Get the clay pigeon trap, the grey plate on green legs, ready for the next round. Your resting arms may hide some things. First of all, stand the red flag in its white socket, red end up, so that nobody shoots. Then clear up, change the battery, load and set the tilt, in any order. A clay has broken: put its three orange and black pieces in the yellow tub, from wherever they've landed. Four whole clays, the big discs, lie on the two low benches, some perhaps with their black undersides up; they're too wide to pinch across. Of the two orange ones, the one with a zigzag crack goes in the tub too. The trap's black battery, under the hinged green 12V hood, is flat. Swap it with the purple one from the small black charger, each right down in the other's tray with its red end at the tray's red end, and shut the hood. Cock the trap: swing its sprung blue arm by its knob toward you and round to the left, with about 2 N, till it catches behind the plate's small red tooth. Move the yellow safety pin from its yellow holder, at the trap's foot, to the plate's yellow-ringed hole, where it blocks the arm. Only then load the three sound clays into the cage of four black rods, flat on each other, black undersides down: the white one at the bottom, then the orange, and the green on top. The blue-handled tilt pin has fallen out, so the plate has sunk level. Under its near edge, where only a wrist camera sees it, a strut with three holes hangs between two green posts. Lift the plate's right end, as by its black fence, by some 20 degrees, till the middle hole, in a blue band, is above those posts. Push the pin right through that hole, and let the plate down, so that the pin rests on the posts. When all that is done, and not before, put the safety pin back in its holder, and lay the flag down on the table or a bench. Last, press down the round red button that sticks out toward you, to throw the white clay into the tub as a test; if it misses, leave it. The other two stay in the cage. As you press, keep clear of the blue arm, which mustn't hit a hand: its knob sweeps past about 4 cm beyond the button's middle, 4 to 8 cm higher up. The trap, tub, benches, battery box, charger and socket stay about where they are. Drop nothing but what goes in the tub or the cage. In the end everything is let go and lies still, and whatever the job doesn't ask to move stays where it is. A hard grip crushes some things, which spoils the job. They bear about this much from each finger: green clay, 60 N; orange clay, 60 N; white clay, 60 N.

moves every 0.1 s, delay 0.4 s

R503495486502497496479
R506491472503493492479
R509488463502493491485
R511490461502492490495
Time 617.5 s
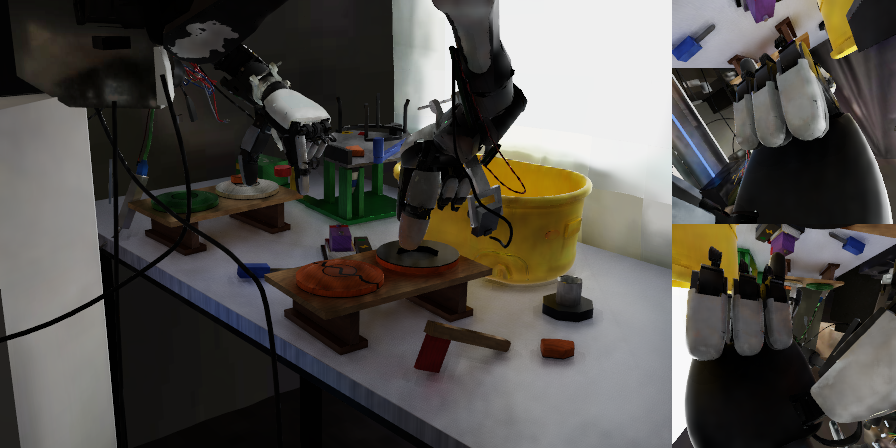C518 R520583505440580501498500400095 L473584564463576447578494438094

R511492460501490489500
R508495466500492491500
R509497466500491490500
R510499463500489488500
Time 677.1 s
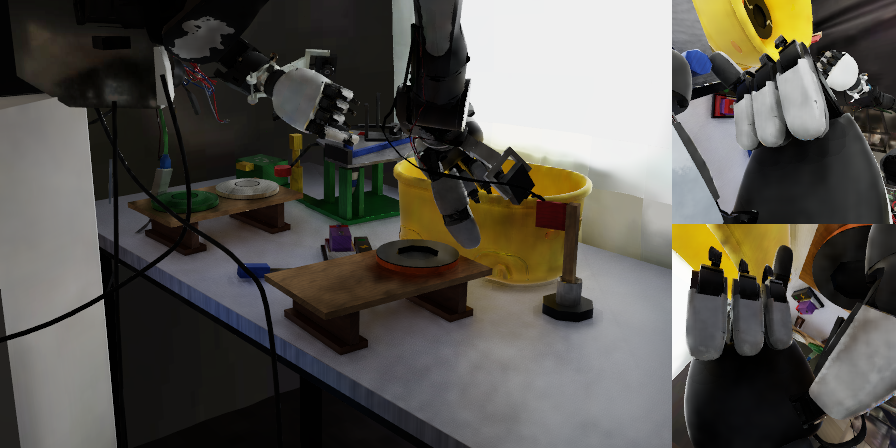C518 R539581499500600500487500401068 L499569584545586524547500412017

L483500522500495501490
L484500525500495501490
L484500530500495500490
L487500524500496501490
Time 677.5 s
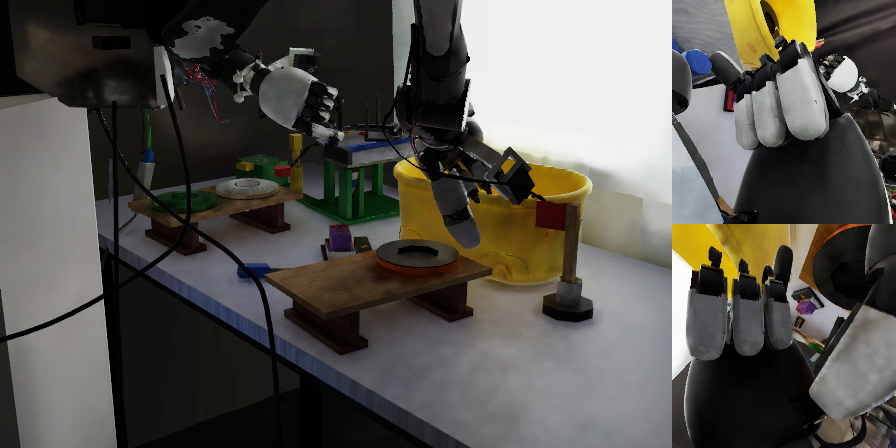C518 R539581499500600500487500401068 L493569591544586526552500415017

L488500527500495501490
L489499532500494500490
L490500526501495501490
L493500528501495501490
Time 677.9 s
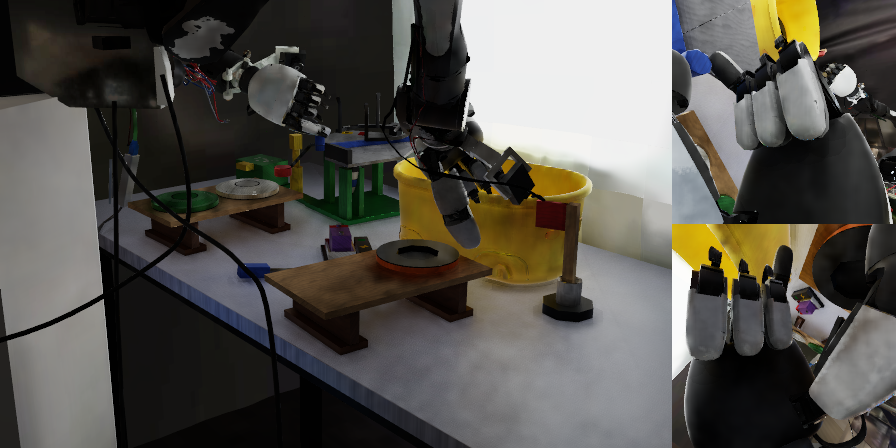C518 R539581499500600500487500401068 L487569600542586529557499418017

L494500533500495500490
L494500528501496501490
L497500530501495501490
L499500533501495501490
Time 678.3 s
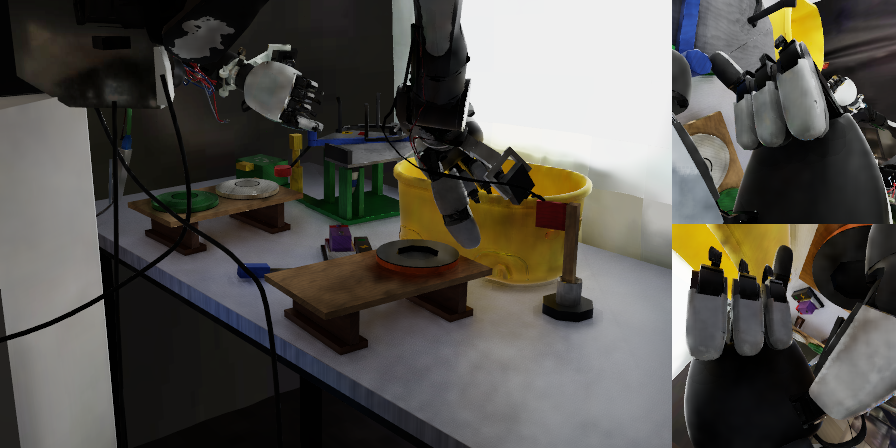C518 R539581499500600500487500401068 L484569609540586531562499422017

L499500529501495501490
L502500530501495500490
L504500534501494500490
L503500528501495500490
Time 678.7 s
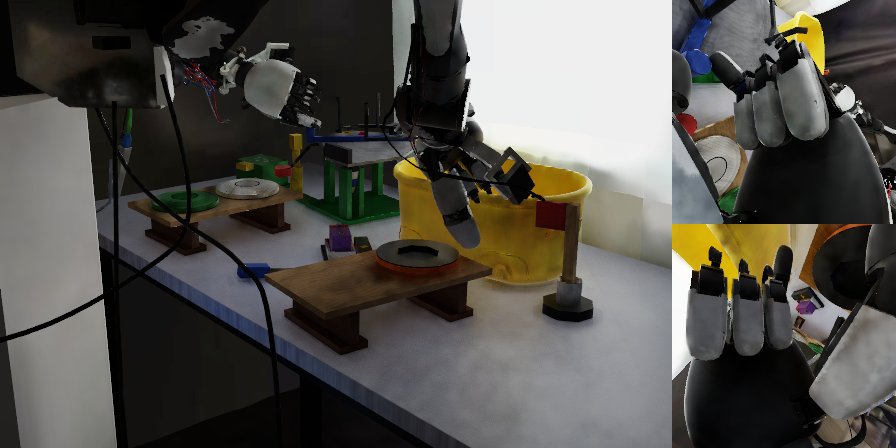C518 R539581499500600500487500401068 L483569619538587532566499425017

L506500529501495500490
L510500534501494500490
L508500528502495500490
L510500525502495500490
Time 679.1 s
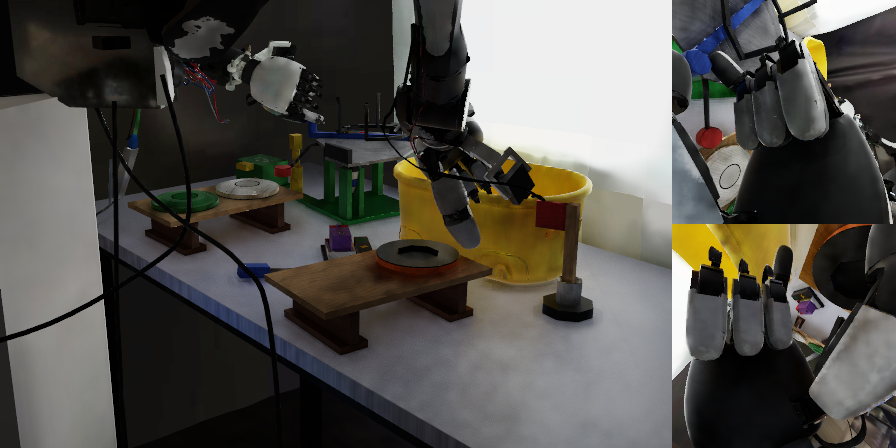C518 R539581499500600500487500401068 L484569629536587534570499429016

L511499525501495500490
L512499527502495500490
L508500517502497500490
L507500514502497500490
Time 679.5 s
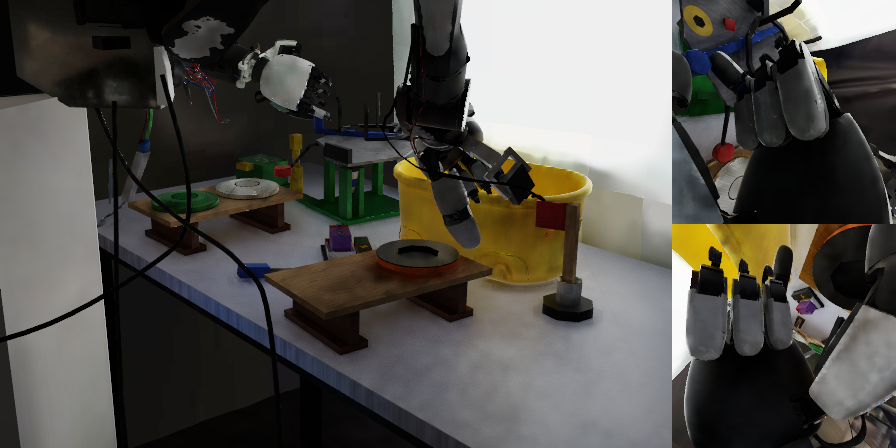C518 R539581499500600500487500401068 L487569638534587536574499433016

L507500513501497500490
L508500515501496500490
L507500513501497500490
L506500511501497500490
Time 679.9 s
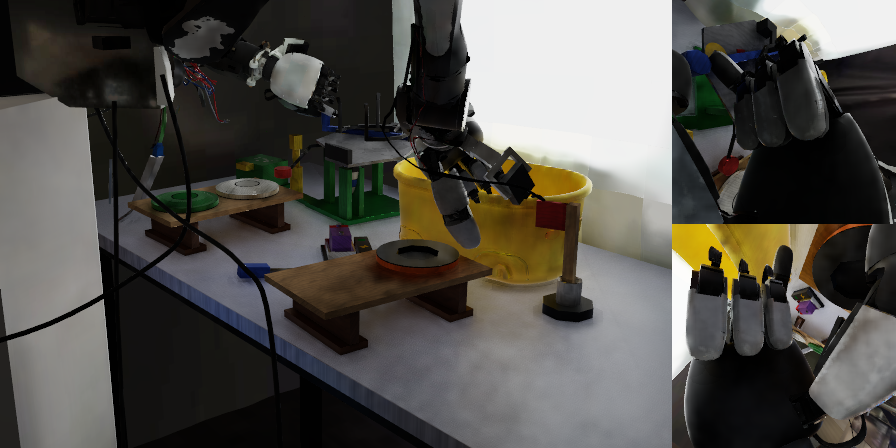C518 R539581499500600500487500401068 L490569645532587537577499436016

L505500510501497500490
L505500510
L505500510
L503500508
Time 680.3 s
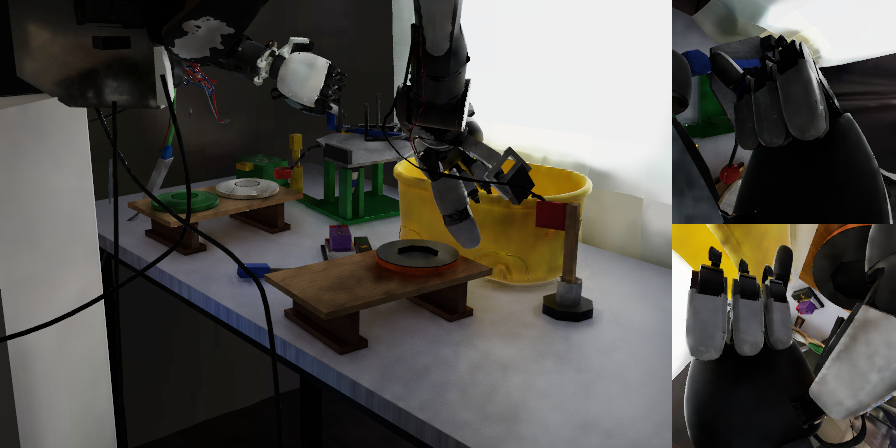C518 R539581499500600500487500401068 L493569648531587538578499438016

L501500505
L500499503
L500499503
L500499504
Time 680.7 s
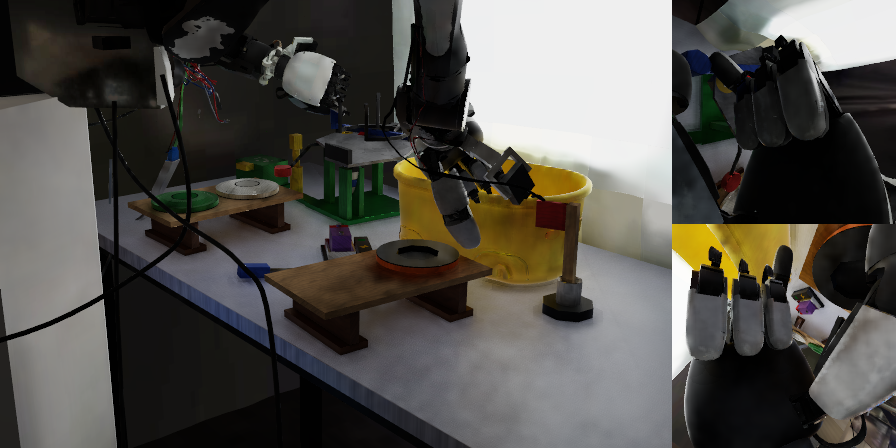C518 R539581499500600500487500401068 L495569651531587538579499439016

L500500503
L499499503
L499500502
hold
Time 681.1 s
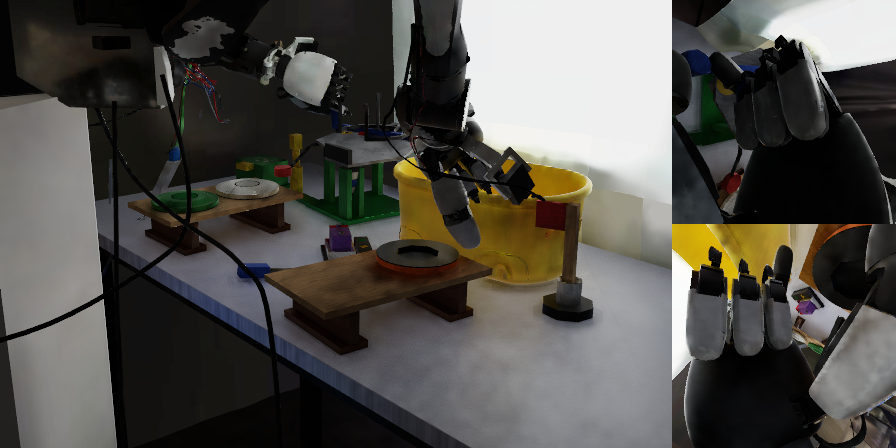C518 R539581499500600500487500401068 L495569651531587538579499439016

hold
hold
L500499501501499500529
L499499501501499500529
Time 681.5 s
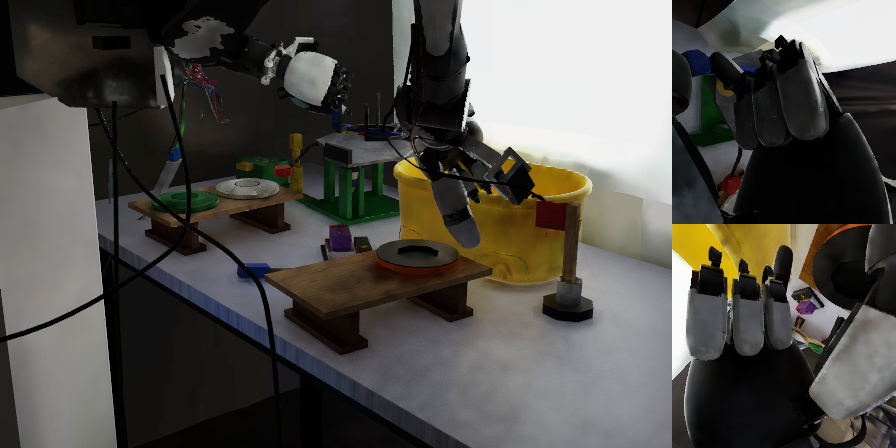C518 R539581499500600500487500401068 L495569651531587539580499440016

L499500500500500500523
L500499497499501500514
L502482496499501500509
L502464497499501500507
L496459498497494498505
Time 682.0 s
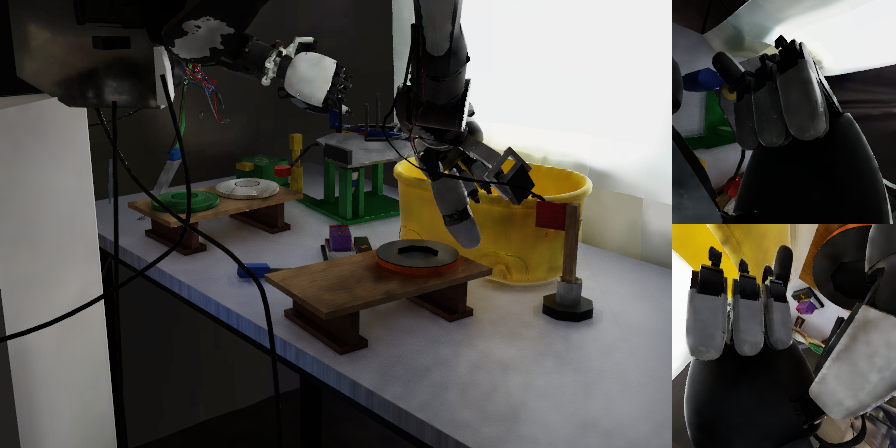C518 R539581499500600500487500401068 L495569653529586541581501441028

L489464500495486498505
L484481497493482500500
L486490493492482500500
L485499491491482501500
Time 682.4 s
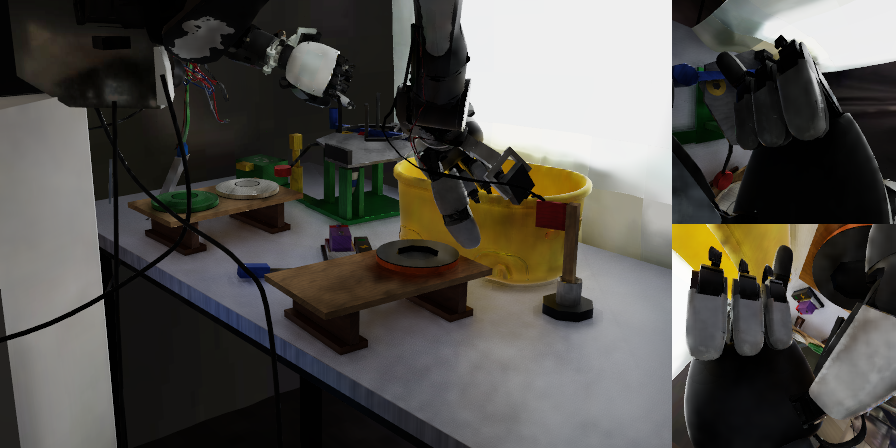C518 R539581499500600500487500401068 L496560651529588538582498442036

L486500490492482501500
L486503489492482501500
L487503490492482500500
L487506489491482500500
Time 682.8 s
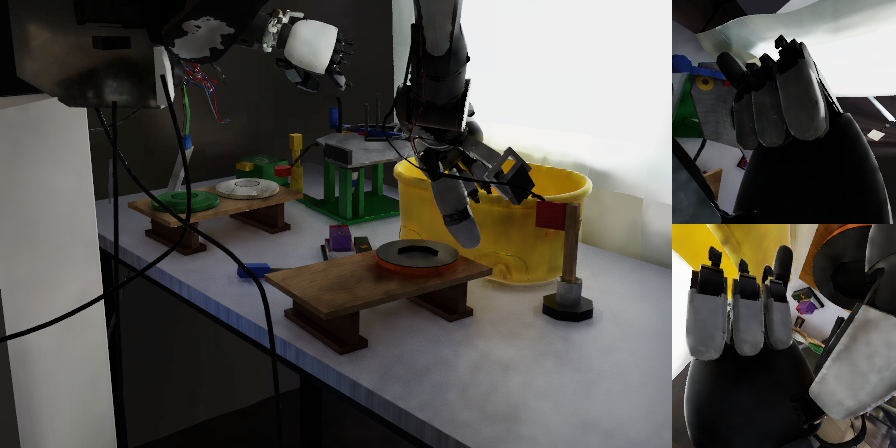C518 R539581499500600500487500401068 L490557649519592533593494465036

L487507489491482500500
L487508489492482501500
L488508488492482501500
L489509488492482500500
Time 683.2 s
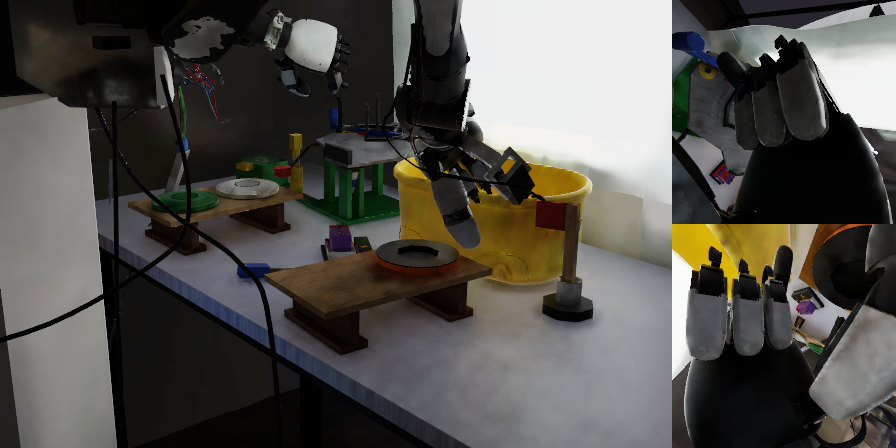C518 R539581499500600500487500401068 L486558646512596527599492487036

L489509488493482500500
L489511487492481501500
L490512487492481501500
L491516486491482501500
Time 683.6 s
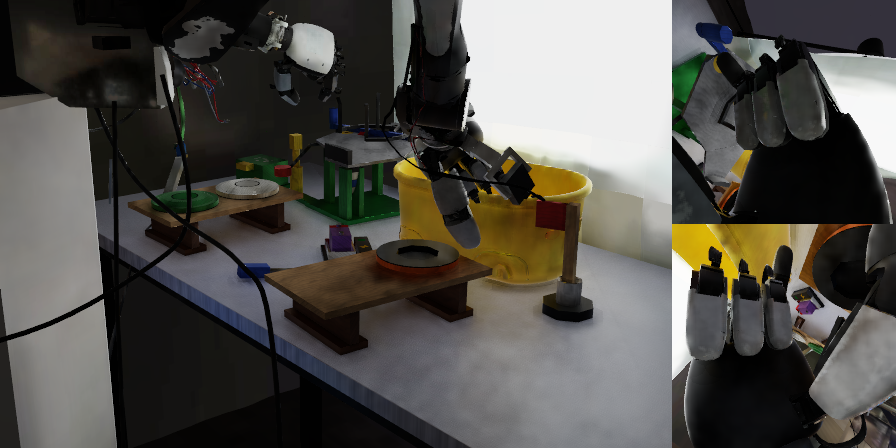C518 R539581499500600500487500401068 L481562642506598517599492513036

L492519485491482501500
L496522488495489502500
L499522492498495502500
L500519496
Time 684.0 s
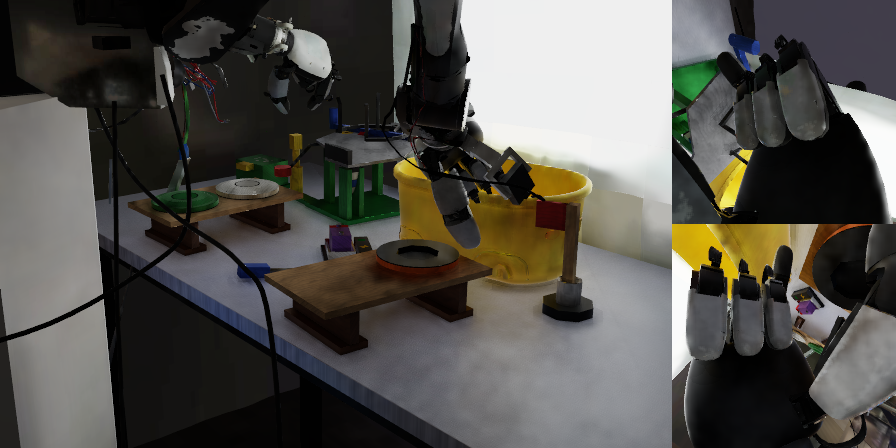C518 R539581499500600500487500401068 L476566639502600507592495540036

L501511498
L501509499
L501509499
L500510500
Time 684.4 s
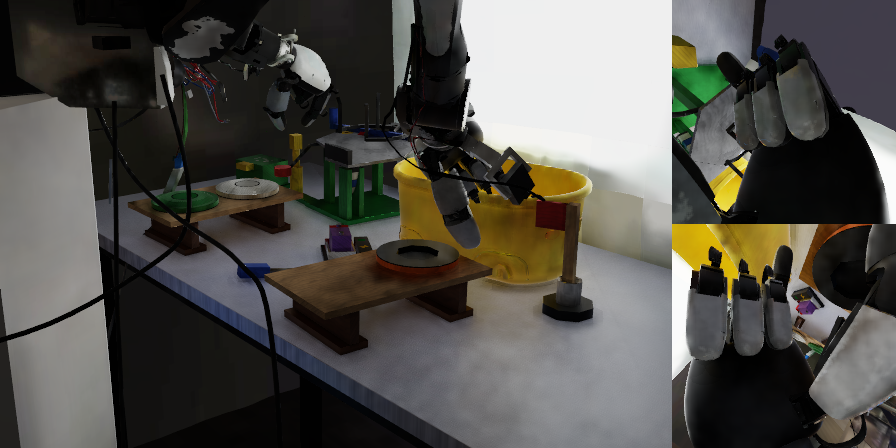C518 R539581499500600500487500401068 L475573635502600499585499553036

L501510500
L501509499
L501509499
L501509499
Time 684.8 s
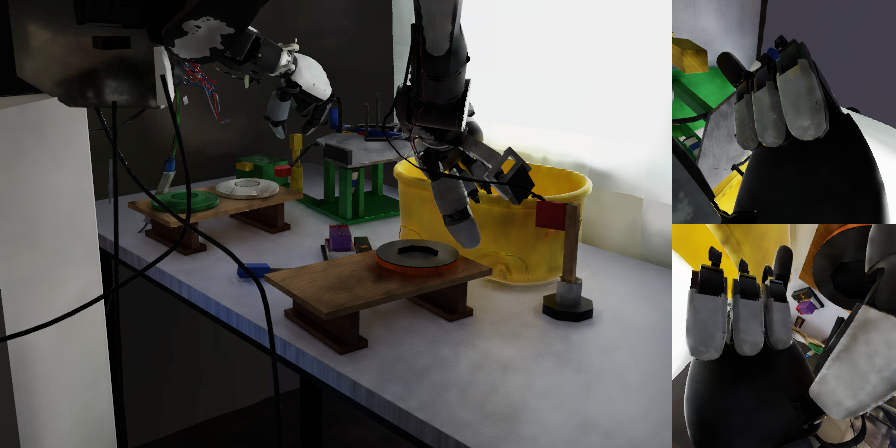C518 R539581499500600500487500401068 L475577635501600499585499553036

L500506499
L500503499
hold
L501501498
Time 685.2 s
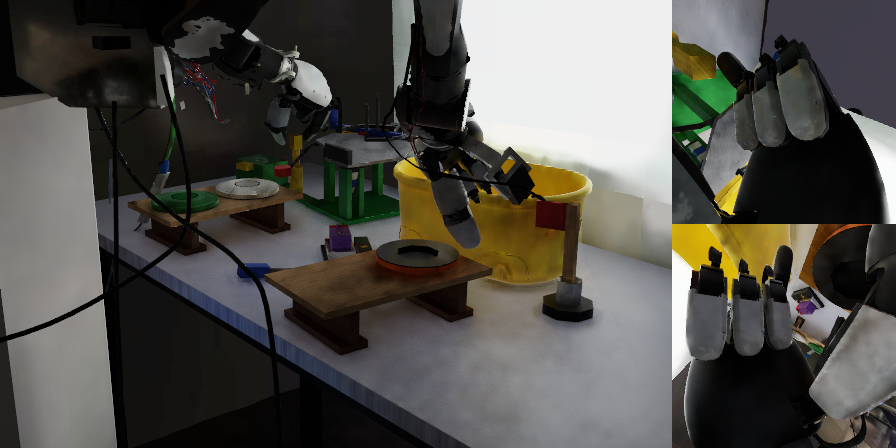C518 R539581499500600500487500401068 L475580635501600500585499553036

hold
L501501498
hold
L501500499500500500462
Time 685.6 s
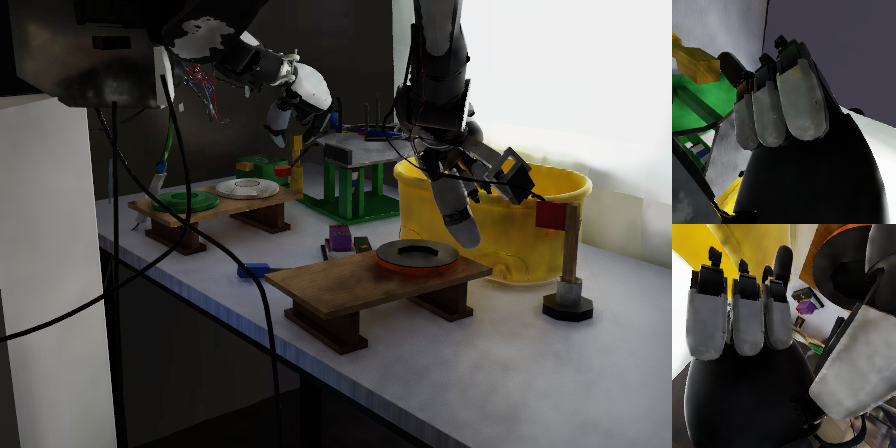C518 R539581499500600500487500401068 L475581635501600500585499552036

L500500500500500500462
L500500500500500500474
L500500500500500500486
L500500500500500500486
L500500500500500500486
hold
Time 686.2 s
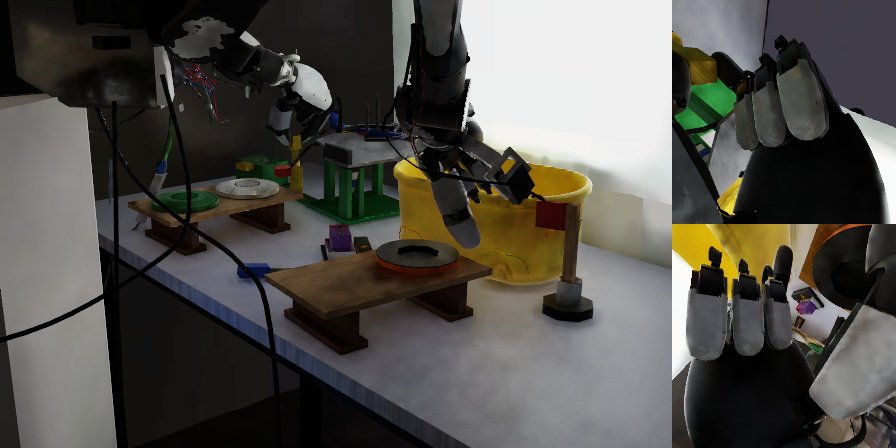C518 R539581499500600500487500401068 L475581635500600500585499552018

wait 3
L500489500
L500478500
L501473500498498498490
L499473501497497497490
L503467500498495494490
L508461499499493492490
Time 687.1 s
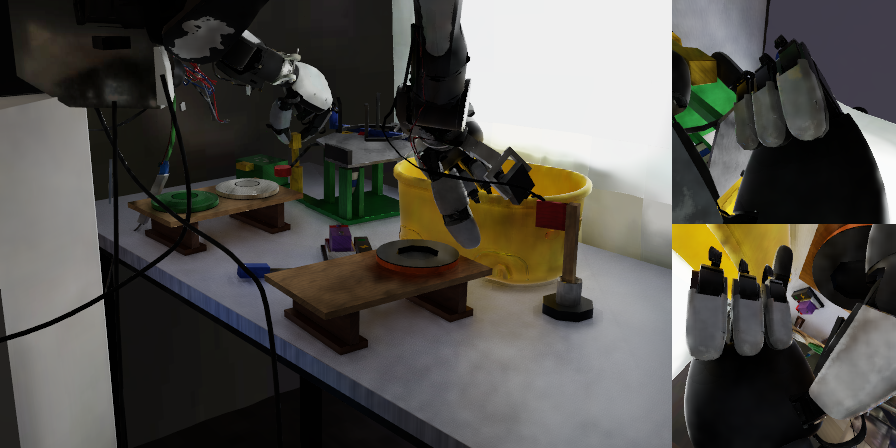C518 R539581499500600500487500401068 L475579635498600502586501551018

L520457502500489490490
L530458505500485489490
L536474506500487496490
L537489505499491501490
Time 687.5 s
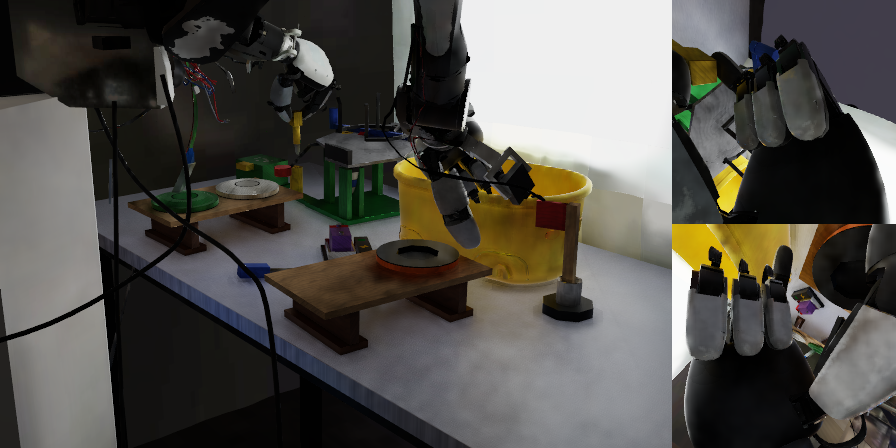C518 R539581499500600500487500401068 L476567636501600502585498553018

L534499502497494503490
L529499501498495503490
L518499499499497502490
L514501499500498502490
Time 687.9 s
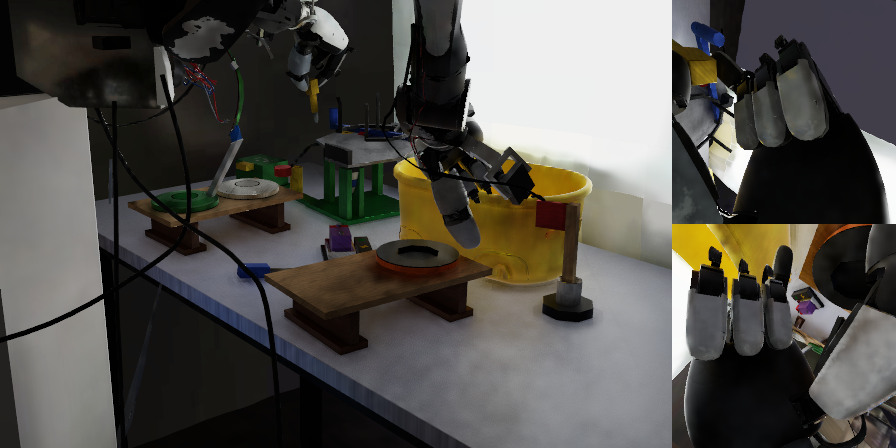C518 R539581499500600500487500401068 L484555639509600504574491567018

L512503500499498502490
L511504502499497503490
L511503501500498502490
L511503500500498502490
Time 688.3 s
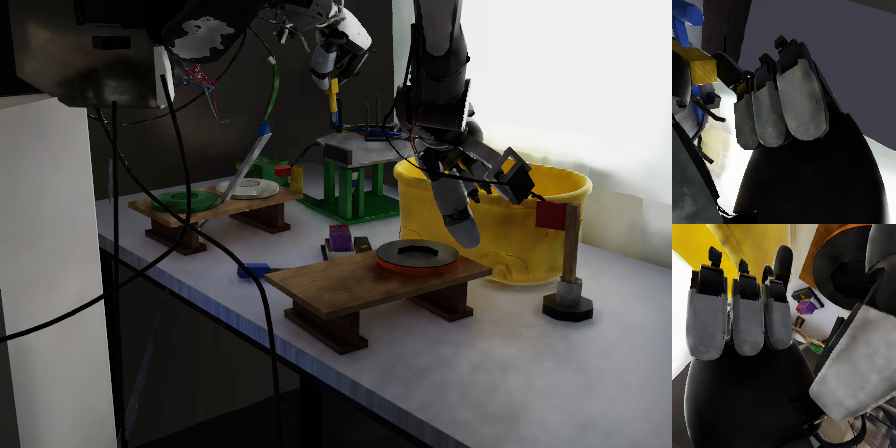C518 R539581499500600500487500401068 L493554640505600502570495571018

L510503500
L509503500500498502490
L507502500
L504501500
